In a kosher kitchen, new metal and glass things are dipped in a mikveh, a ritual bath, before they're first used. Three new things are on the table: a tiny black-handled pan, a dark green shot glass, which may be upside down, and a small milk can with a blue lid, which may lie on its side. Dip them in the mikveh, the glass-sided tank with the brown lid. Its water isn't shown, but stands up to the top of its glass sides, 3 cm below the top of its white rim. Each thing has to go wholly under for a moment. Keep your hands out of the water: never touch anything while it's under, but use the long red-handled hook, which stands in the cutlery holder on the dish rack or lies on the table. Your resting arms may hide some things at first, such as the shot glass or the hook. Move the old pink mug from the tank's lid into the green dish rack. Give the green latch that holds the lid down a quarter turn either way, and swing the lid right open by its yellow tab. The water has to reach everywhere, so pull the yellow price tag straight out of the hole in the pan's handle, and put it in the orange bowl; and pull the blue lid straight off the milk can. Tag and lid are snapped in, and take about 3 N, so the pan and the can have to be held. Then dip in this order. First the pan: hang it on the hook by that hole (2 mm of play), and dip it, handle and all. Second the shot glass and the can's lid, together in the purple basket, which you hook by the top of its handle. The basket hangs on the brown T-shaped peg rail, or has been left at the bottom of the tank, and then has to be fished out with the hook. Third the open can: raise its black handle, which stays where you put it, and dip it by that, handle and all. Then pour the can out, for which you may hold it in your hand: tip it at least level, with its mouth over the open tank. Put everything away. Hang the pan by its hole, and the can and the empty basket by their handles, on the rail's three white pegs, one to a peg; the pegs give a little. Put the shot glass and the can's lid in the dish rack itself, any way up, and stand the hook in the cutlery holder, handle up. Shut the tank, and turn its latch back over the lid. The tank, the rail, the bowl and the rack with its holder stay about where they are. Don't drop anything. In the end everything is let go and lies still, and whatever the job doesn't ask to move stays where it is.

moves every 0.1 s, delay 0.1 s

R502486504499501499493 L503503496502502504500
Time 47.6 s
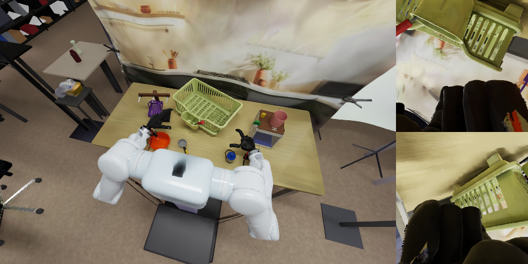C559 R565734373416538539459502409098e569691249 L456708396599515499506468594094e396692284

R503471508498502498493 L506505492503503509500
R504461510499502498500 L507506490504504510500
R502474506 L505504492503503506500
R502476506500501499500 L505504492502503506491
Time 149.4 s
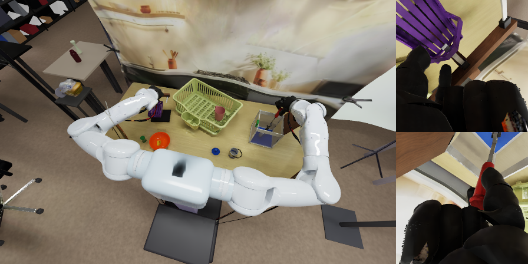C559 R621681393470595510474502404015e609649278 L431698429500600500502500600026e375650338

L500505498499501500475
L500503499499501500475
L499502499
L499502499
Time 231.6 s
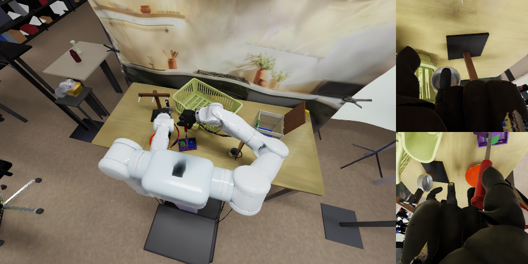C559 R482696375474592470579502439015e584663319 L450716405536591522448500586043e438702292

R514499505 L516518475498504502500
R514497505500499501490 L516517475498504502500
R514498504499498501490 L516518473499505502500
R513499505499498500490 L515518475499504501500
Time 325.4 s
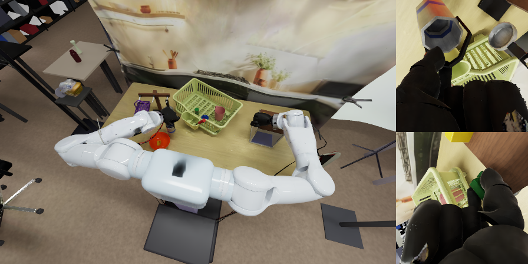C559 R595703389513597523588499453012e608652282 L460703388524596487547501588002e366653319

L471492517501488500500e494485493
L470493518500486500500
L470493518500487501500
L470492518500487501500
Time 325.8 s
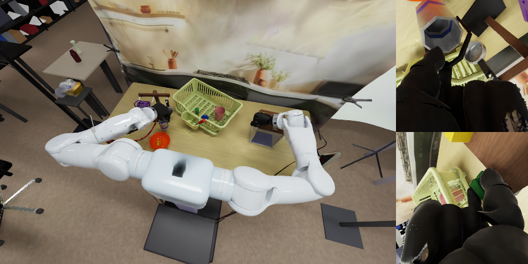C559 R595703389513597523588499453012e608652282 L447699396525596492528501596002e364648316

L469492518500486500500
L471492518500487500500
L476493520500489500500
L480494520500491500500
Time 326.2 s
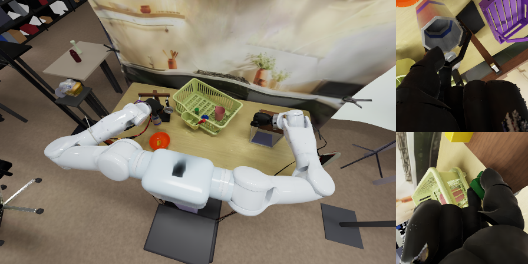C559 R595703389513597523588499453012e608652282 L437697402526596495513501599002e364649314

L483495518500493500500
L489498512500495500500
L495500512
L498501512
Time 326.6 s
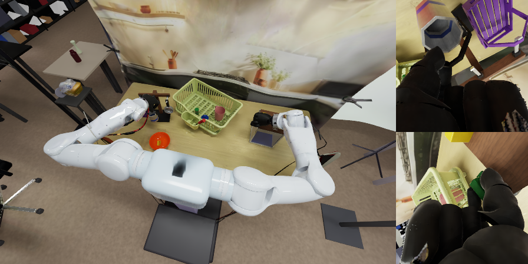C559 R595703389513597523588499453012e608652282 L432695408527596498504501600002e364646317

L497500512
L498500510
L498500509
L499501508
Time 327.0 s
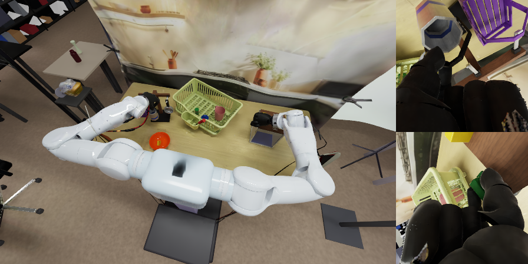C559 R595703389513597523588499453012e608652282 L431695413526596498504501600002e364643321

L499501508
L499500508
L499500506
L500501502
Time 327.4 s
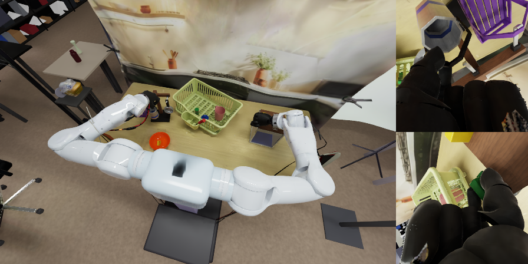C559 R595703389513597523588499453012e608652282 L431695416526596498504501600002e366647322

L499501501
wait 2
R500500500500508500493 L500502510
R499500500500516500493 L501502519501499501500
R499500499500518500493 L502501522
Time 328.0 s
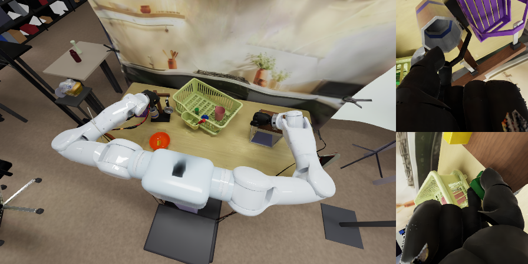C559 R595703390514597521584500446012e608652280 L431695418525597498504501600002e367650323

R499500499500518500493 L502500523
R499500499500517500493 L501501522
R499500499500515499493 L501502518
R499500499500511499493 L500502513
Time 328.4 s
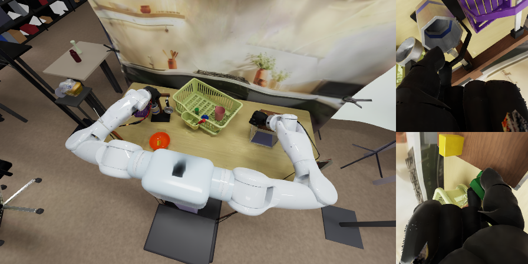C559 R595703390519597517566500425012e608653275 L432696427525597499503500600002e372659328

R498500499500512500493 L500505507
R498500499500515500493 L500508503
R498500499500510500493 L500507500
R498500499500508500493 L499507500
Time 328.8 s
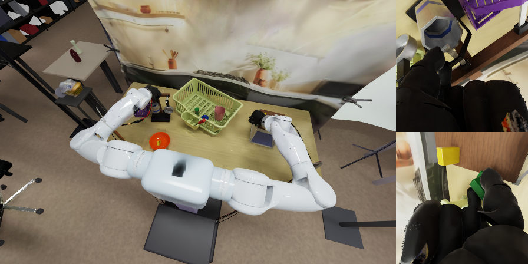C559 R595703390523596512549499413012e607655273 L432698429526597499503500600002e374661330

R498500500500511500493 L499508500
R498500500500512500493 L500509499
R498500500500507500493 L500507499
R498500500500510500493 L500504499500500500523
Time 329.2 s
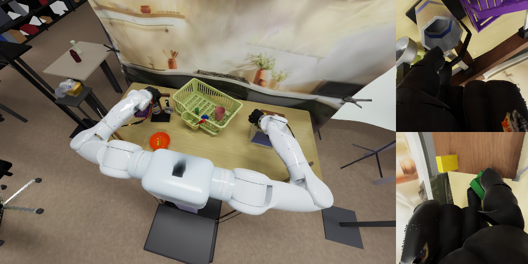C559 R595703390525596509536499407012e606658273 L432700429526597499503500600002e374661329

R498500500500516501493 L499502500500500500523
R498500500500518500493e495512508 L499501500499500500513
R498500500500518500493
R497500501500518500493
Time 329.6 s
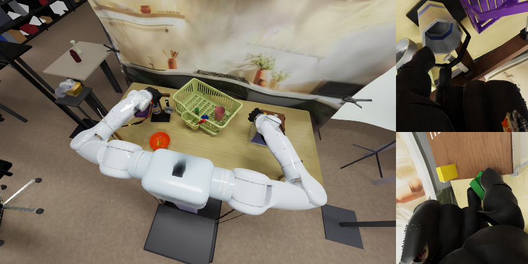C559 R595703390526597503513500401012e604662276 L431700429525597499503501600019e374661329

R497500501500518500493
R497500501500518500493
R497500501500518500493
R497500502500518501493
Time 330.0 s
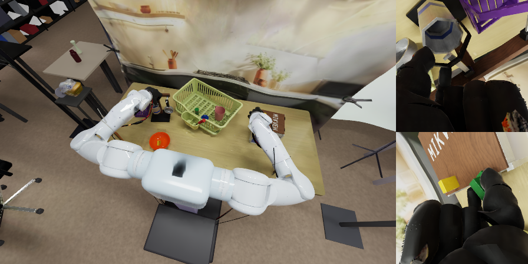C559 R595704390526596495485499401012e599669282 L431701429526597499503501600019e374661329

R497500502501518501493
R497500503501518500493
R497500503500518500493
R497500503500510501523
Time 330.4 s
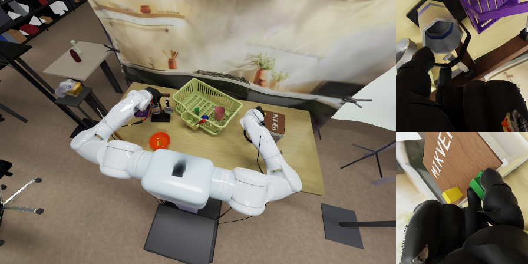C559 R596704390524596488454500411012e593675291 L431701429526597498503501600019e374662329

R497500503500502501523
R497500502500499501513
hold
hold
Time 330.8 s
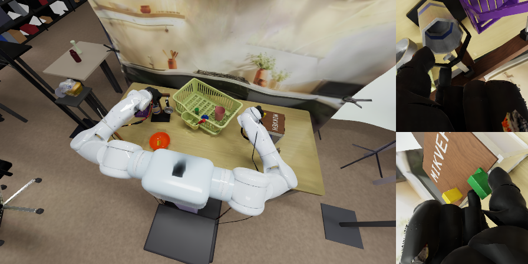C559 R594704390522597487453499412027e592675294 L431701429526597498503501600020e374661329

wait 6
R498487501 L499493500
R496475502 L497485500
R491474500503499504500 L496479501
R488482496505497508500 L496478502
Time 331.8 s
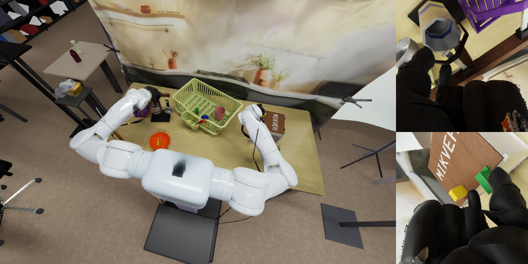C559 R593697391520597488454499411027e593674294 L431697429526597497503502600020e373660330

R488491489506496512505 L496476502
R486497486507494516505 L495474502
R487500486506495515505 L495470499
R490500487505496513500 L496469497501501499500
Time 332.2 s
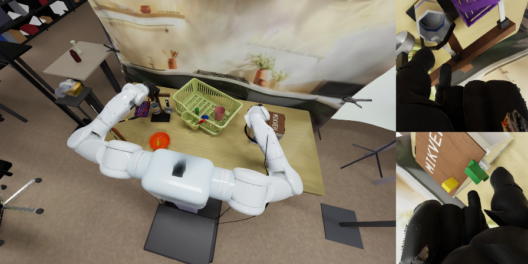C559 R588695387503600496460498408031e595674287 L429689429526597497503502600020e372657330

R490501489505496512500 L502476485501505496513
R492501490505497511500 L506485473501508493513
R492502491504497509500 L505492470500508495506
R492504490503497509500 L506502471500508496508
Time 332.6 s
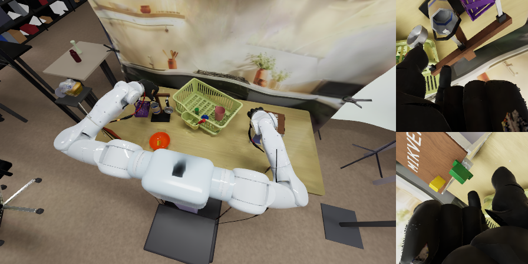C559 R583695383484599504467498406033e597674276 L431680420534594495512501599030e367650323

R492505489503497509500 L509509473500508495508e498522475
R494505490503497508500 L509512475498507494500e504536478
R495505491502498506500 L508507481499505494500
R497504494501499504500 L504503488500503497500
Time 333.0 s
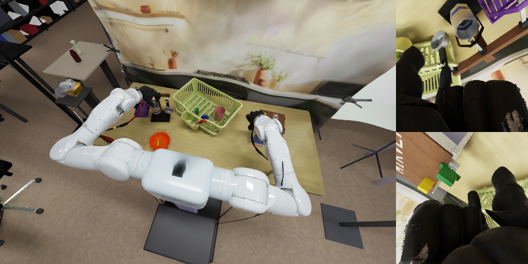C559 R580697379473596507471499404033e596674269 L435683411540591490522501598037e365653315

R495505493502498504500 L502501495
R494506492502498505500
R494507491501498505500
R495505494501499504500
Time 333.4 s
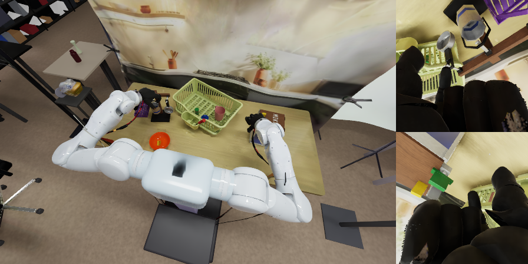C559 R578698377466594509473499404033e596674264 L435684409541590489524501597037e366656313

R496504494501499504500
R495504494502499504500
R496505494502499503500
R495505495501499503500
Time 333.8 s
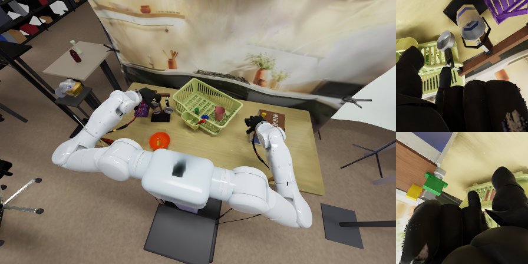C559 R577700375461592510475500403033e594675260 L435684409541591489524501597037e366656313

R497502497
R498500499
hold
hold
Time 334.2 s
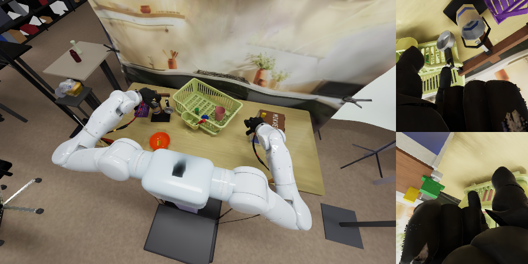C559 R576701374459591511475500403033e594675258 L435684409541591489524500597037e366656313

hold
hold
hold
hold
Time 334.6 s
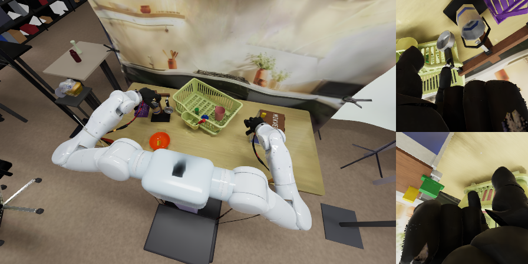C559 R576701374459591511475500403033e593675258 L435684409541591490524500597037e366656313

hold
hold
hold
hold
